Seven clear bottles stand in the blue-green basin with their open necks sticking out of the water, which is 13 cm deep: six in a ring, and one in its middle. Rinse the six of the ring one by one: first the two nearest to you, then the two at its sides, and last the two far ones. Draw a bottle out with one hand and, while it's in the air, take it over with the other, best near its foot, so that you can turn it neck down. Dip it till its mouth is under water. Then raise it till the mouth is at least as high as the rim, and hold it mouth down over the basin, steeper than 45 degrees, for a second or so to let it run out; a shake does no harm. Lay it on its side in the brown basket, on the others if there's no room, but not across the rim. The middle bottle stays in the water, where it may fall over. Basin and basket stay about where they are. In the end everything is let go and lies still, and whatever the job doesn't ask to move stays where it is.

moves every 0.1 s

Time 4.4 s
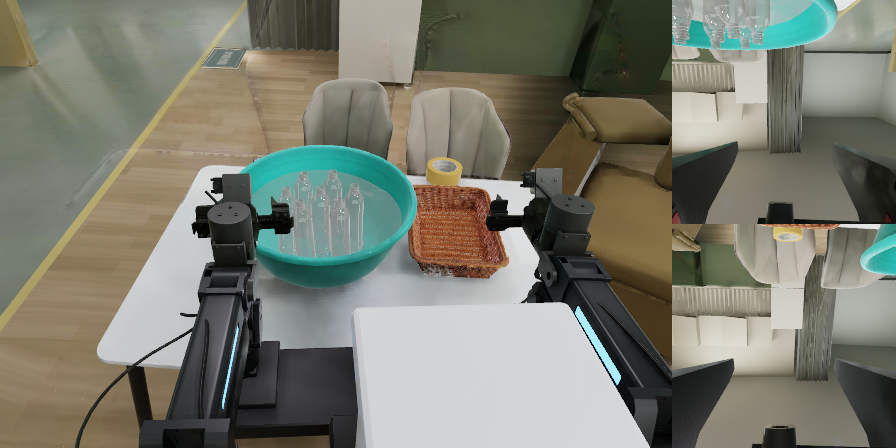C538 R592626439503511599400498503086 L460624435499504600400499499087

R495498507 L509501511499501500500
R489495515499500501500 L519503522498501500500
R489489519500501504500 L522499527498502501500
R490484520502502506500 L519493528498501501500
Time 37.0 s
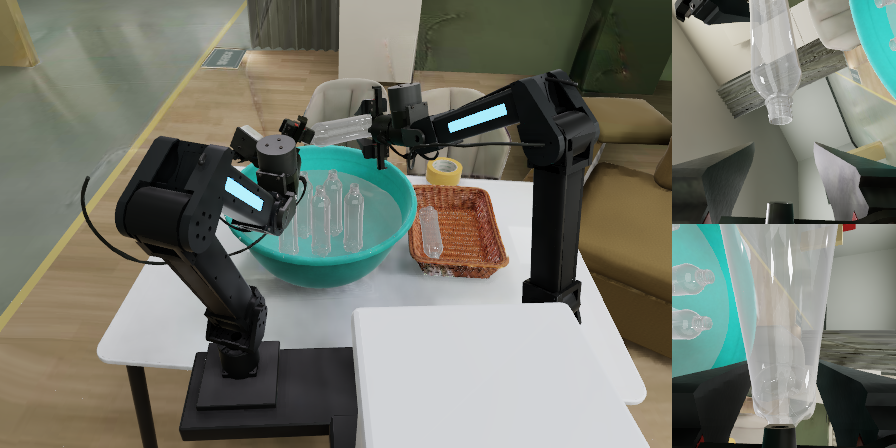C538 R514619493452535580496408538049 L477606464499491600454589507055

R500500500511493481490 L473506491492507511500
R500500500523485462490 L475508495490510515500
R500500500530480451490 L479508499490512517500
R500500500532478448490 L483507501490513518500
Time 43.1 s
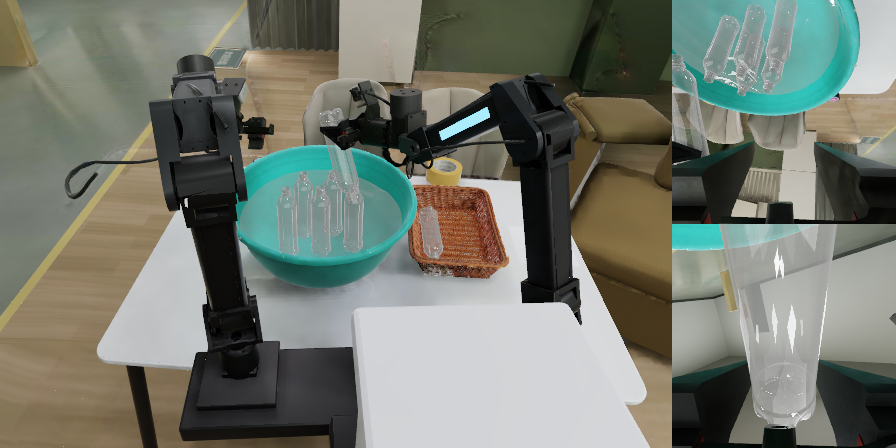C538 R499615489416515552446477419049 L458615469528565571405511528055

R528507509497503497490
R535510512496504497490
R535513510493506495490 L510501505
R534514509491507493490 L520502510
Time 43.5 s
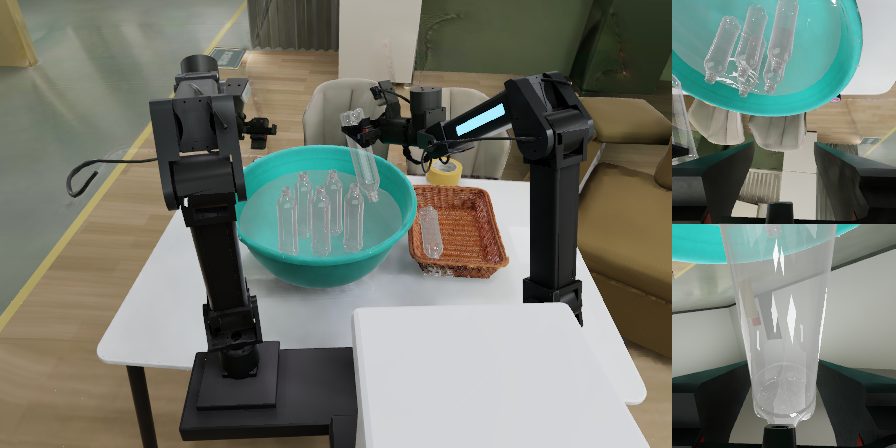C538 R512617493420522556440474425049 L460615470528565570405510528055

R529512508492507493490 L520501511
R530514509491509492490 L519502512
R532514510489510491490 L522502514501500501500
R527512509491509492490 L519502512
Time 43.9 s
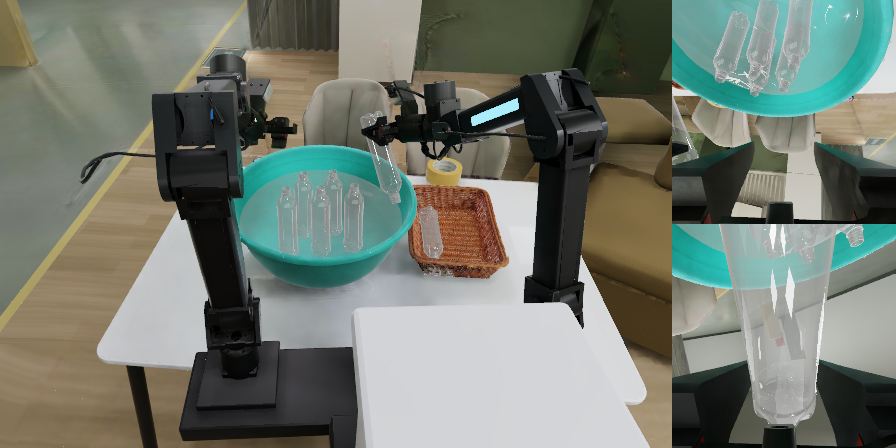C538 R524621496430536561429472435049 L469617474529566570405510530055

R528514508491509492490 L518502512
R531516508490510491490 L521503514501500501500
R528513508491509493490 L519503512
R528514508491509492490 L518504512500501501500
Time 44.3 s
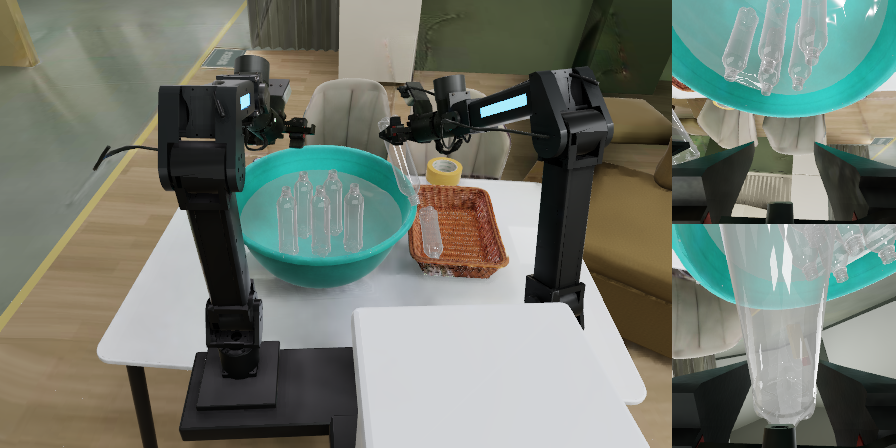C538 R534625499441549564420472447049 L477619478529566569406509532055

R530516509490510491490 L521504514
R528517508491509492490 L519504512501501500500
R528520507490509492490 L518505512501501501500
R530521508489510491490 L520506514
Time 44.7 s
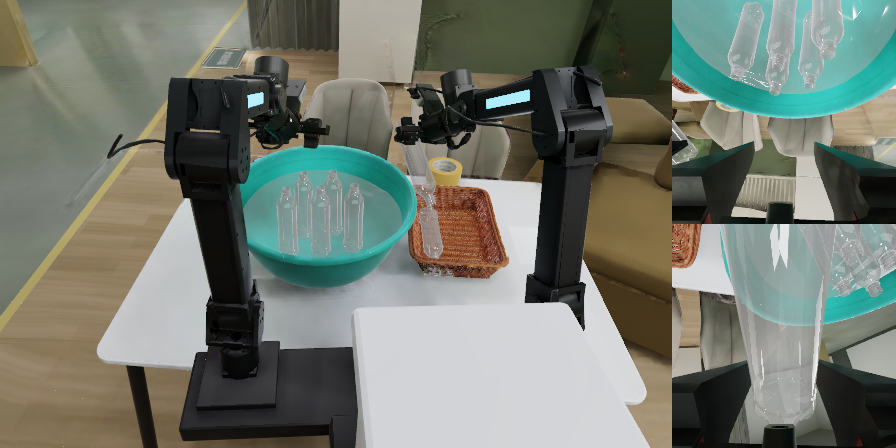C538 R545629502453561564412475460049 L485621482530567568406507534055

R527518507490509492490 L519506512
R528521506490509492490 L518507511501501500500
R530522507489510492490 L520508514501501501500
R526520506490509492490 L518507512
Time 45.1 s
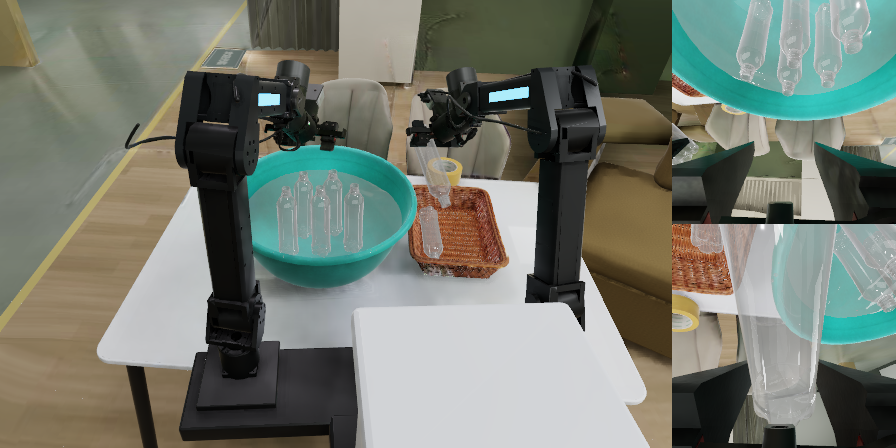C538 R556635505467573560406480473049 L493625486531568567407506536055

R527521506490509492490 L518509511500501501500
R528524507489510492490 L519510513
R526522505490509493490 L516510511501500501500
R527523504490510492490 L517511510501501501500
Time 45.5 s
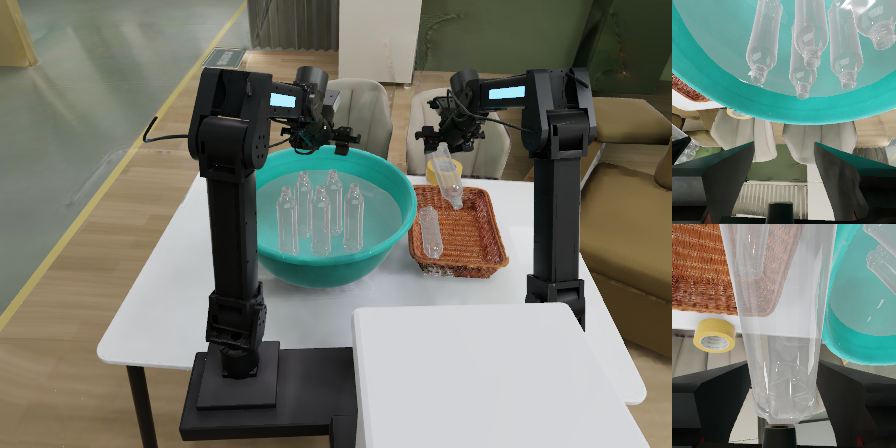C538 R565642508480582554402486485049 L500629489531569566408505538055

R527525506489510491490 L519513513
R525523505490509492490 L516512511501501501500
R526525502489510492490 L514512509
R527527504489511492490 L514512510501501501500
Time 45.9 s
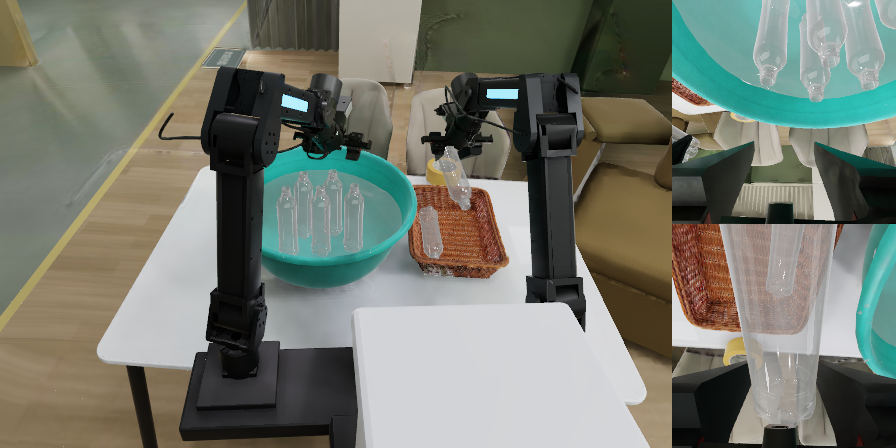C538 R574649511494589546400494497049 L506634492531569565409503540055

R523525503490510492490 L511512509
R523527501490509493490 L510510506500501501500
R524529503490509493490 L507508507
R525530503490509493490 L507508506501501501500
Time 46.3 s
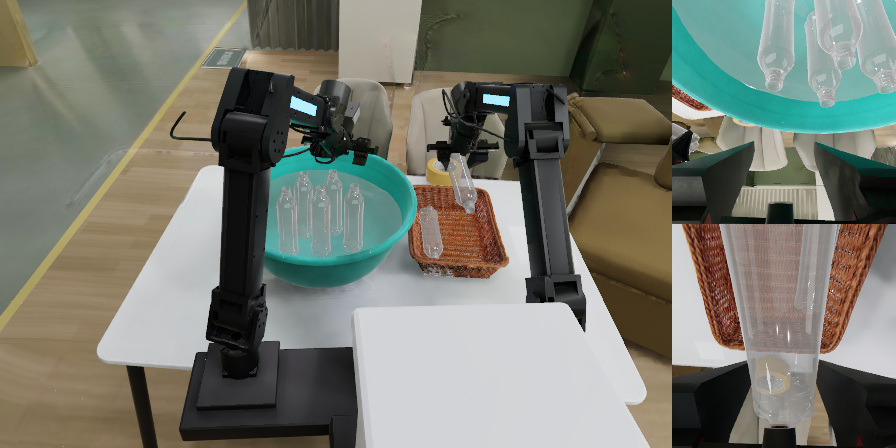C538 R583658513506593536400503508049 L510638494532570564409503542055

R524533501492507494490 L505507505501502501500
R522534501495505496490 L504505504
R521535503496503497490 L504504504501502501500
R520536505498502497490 L505505503
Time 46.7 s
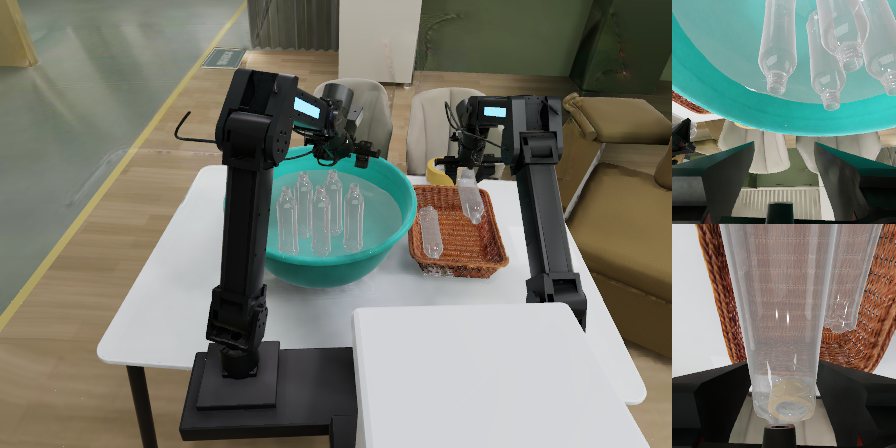C538 R591669514511595529401507514049 L512640495532570564410502544055

R517538505 L505505503500502501500
R514538504 L504505503
R512540502 L503505502
R510541501 L503506502
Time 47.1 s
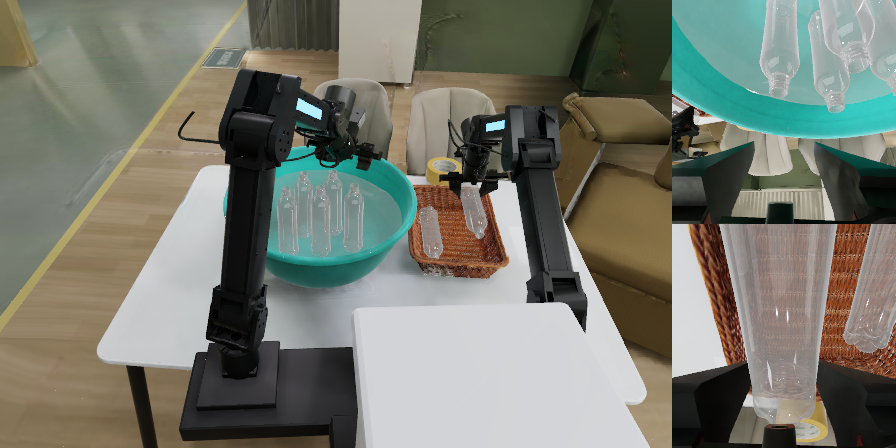C538 R596682516512595530401509514049 L513642496532571563411501545055

R507539500 L504505502
R504527499 L503503502
R503523499 L502503503
R502522499 L502504503
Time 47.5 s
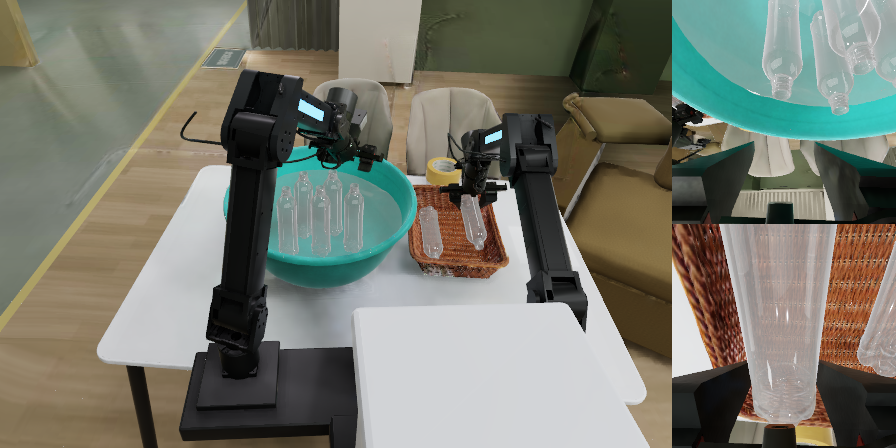C538 R597691516513595530401509514049 L514643496533571563411501545055

R502524497 L502504502
R502521497 L502503502
R502517498 L501503502
R502515497 L501504502
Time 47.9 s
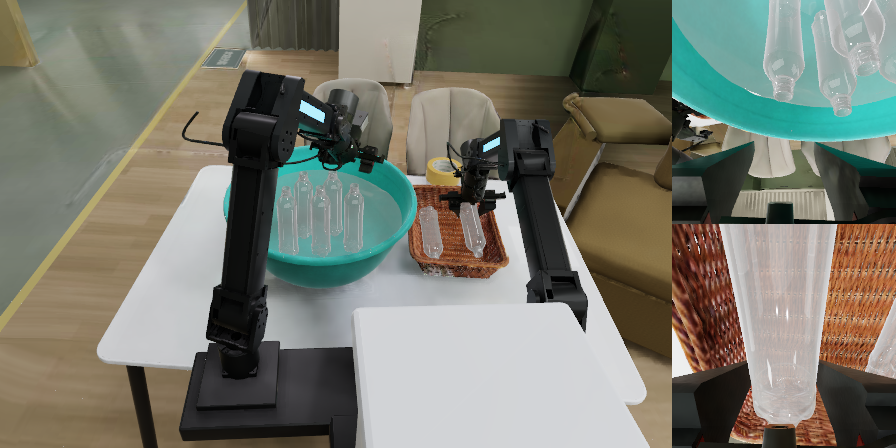C538 R598696516513595529401509514049 L514644496533570563411501545055

R501513498 L502503502
R501514498 L502504502
R501515497 L501504503
R501513497 L501504503
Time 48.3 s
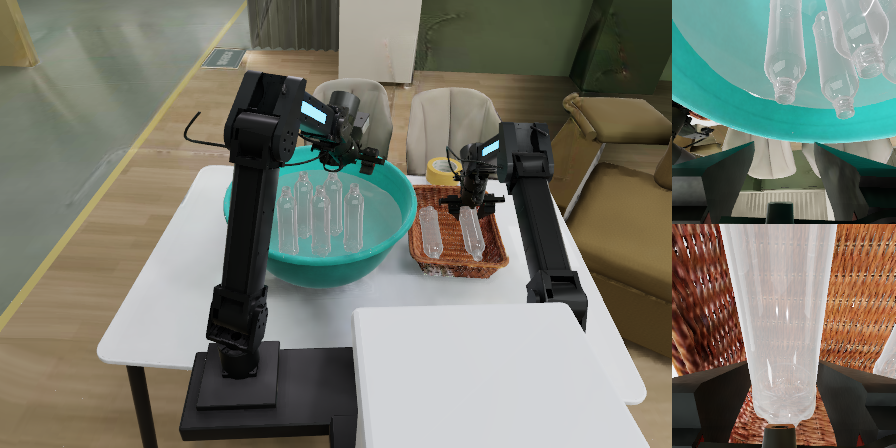C538 R598700516513595530401509514049 L515645496533571563411501546055

R501509497 L501502502
R501507497 L501501502
R501507497 L500501502
R501507496 L500501502
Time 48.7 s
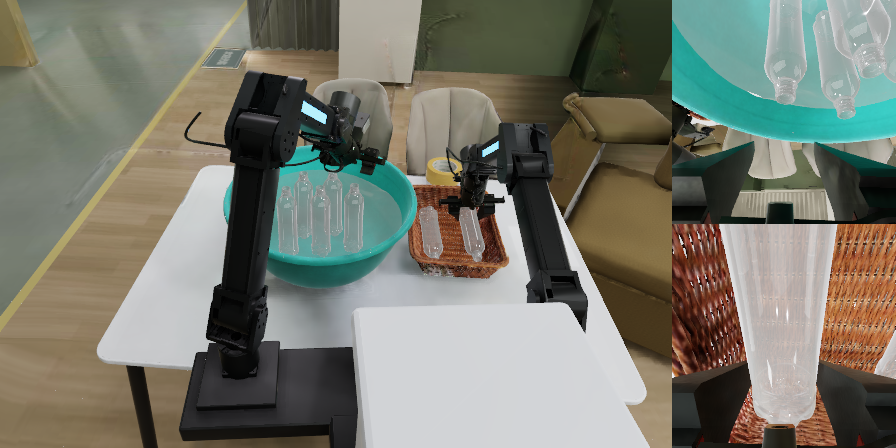C538 R598700516513595530401509514049 L515645497533570563411501546055

R501507496 L500501502
R500505497
R500503498
hold
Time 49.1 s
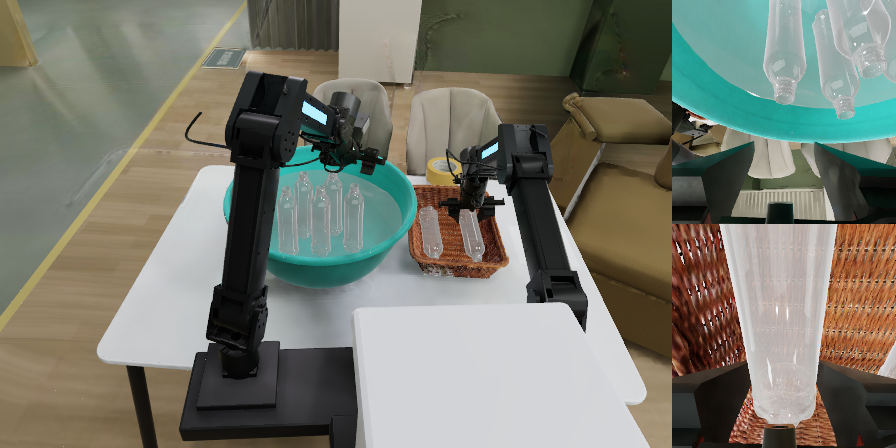C538 R598701516513595529401509514049 L515645497533570563411501545055

hold
hold
R500501500500500500514 L500514502
R500500500500500500512 L501529505
R499490497500500500509 L501536504
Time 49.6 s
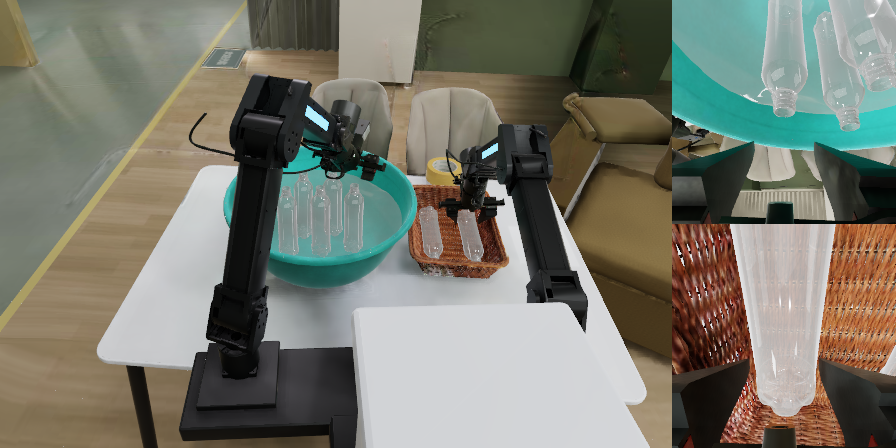C538 R598702515513595528401509514059 L516652498533570563411501545055

R497479493 L500534504
R496466493 L500524504501500500493
R494459493 L500518502500500501493
R496471494 L500511501500500501495
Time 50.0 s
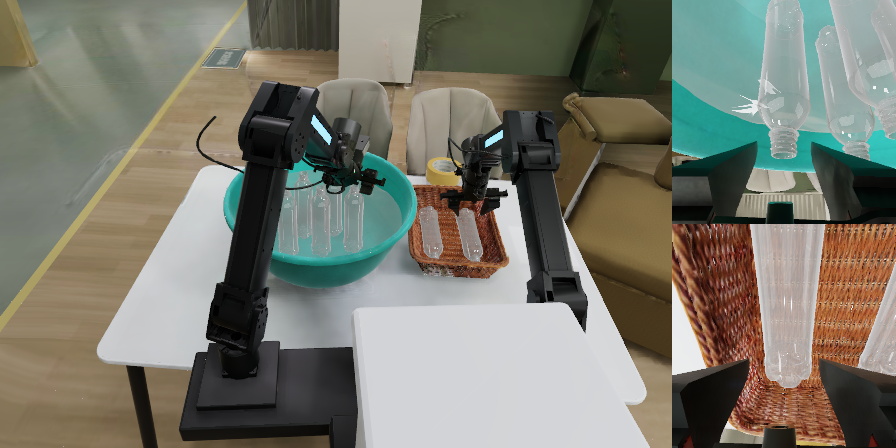C538 R597691512513595529401509514059 L516661499532570563411501545049

R493473493500501501526 L499505500500500500460
R490469491500501501526 L500502500500501500460
R487461490500501501514 L499502499500501500466
R489471495 L499502498500501500477
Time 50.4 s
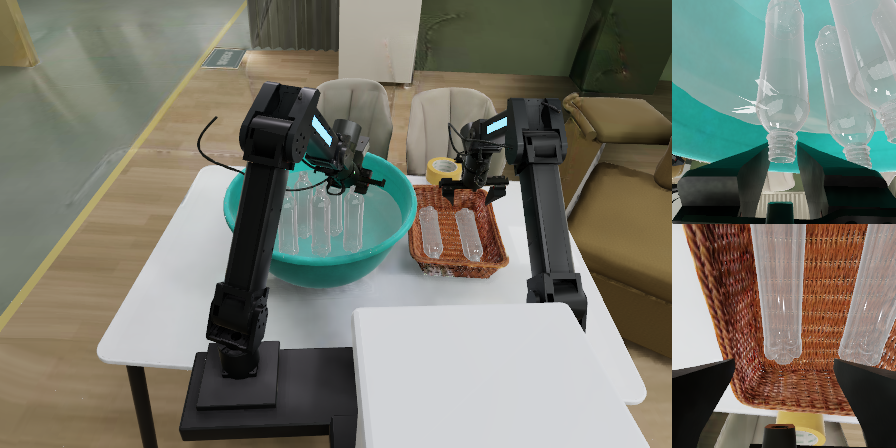C538 R593680509512595529401508514084 L516661500532570564411500545024

R487475491501502503500 L500502498499501500477
R484473487501503505500 L500502498499501500477
R479465488502503506500 L500502498
R484474493502502505500 L500502498
